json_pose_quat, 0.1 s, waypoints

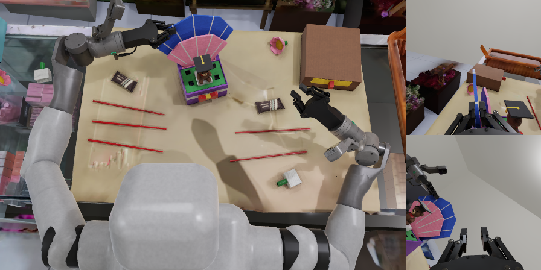R 380 -272 234, 46 78 42, 25 -57 79, 22. L 571 54 217, 28 -96 0, -94 -27 19, 7. Camera 2 -45 1040, 31 1 -95, 2 -100 -1
{"right": {"position": [0.380, -0.272, 0.234], "rotation": [0.002, 0.271, 0.465, 0.843], "gripper": 0.022}, "left": {"position": [0.571, 0.054, 0.217], "rotation": [0.478, 0.602, -0.368, 0.523], "gripper": 0.007}}

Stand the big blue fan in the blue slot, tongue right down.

{"right": {"position": [0.380, -0.272, 0.233], "rotation": [0.001, 0.273, 0.463, 0.844], "gripper": 0.023}, "left": {"position": [0.570, 0.058, 0.217], "gripper": 0.023}}
